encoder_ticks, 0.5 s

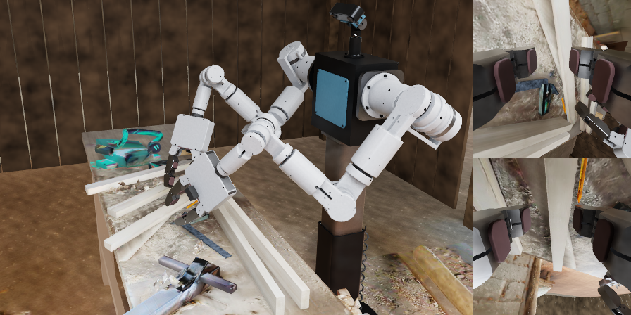R joints 146 -115 -73 -87 164 -114 -42, 606 -218 73, 38 27 -89, -57 82 1, 76. L joints -123 -97 115 -99 -30 89 -65, 681 57 107, 37 -61 -70, 26 -65 71, 62. Camera 1034 1613 878, -32 -88 -34, -94 34 0
3705,737,1212,1063,3915,745,1572,76,650,945,3351,923,1708,3056,1312,62

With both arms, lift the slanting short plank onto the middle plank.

3706,736,1212,1061,3914,746,1574,73,736,870,3445,1001,1875,2817,1139,56
